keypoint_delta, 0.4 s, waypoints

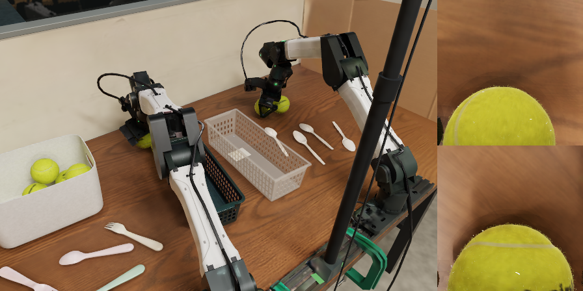R 171 623 1063, -21 96 18, 17 -14 98, 92. L -229 612 870, -25 83 50, 75 -16 64, 91. Camera 655, 0 60 80, 100 -1 0

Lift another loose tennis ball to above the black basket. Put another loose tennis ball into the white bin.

R501499500499501496499499505 L498506498505502501498502496
